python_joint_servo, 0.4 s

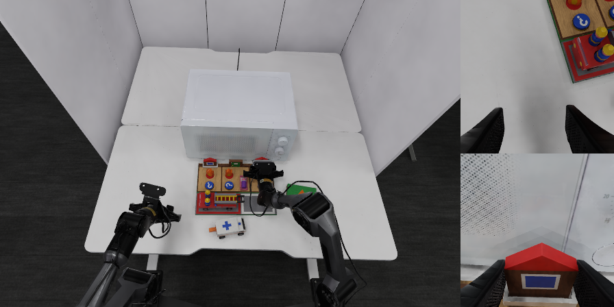R joints 35 128 -64 48 -46 -25, 490 -99 59, 92 2 -39, 3 -100 1, 55. L joints -13 54 -35 -1 45 2, 226 260 192, 52 -11 -85, -21 -98 0, 50. Camera -93 47 1073, 52 -1 -85, 2 -100 2
right.servo_j([0.610, 2.228, -1.108, 0.830, -0.802, -0.441])
right.gripper.move(0.055)
left.servo_j([-0.229, 0.947, -0.617, -0.009, 0.780, 0.035])
left.gripper.move(0.050)

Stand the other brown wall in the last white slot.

right.servo_j([0.611, 2.237, -1.101, 0.826, -0.802, -0.427])
right.gripper.move(0.044)
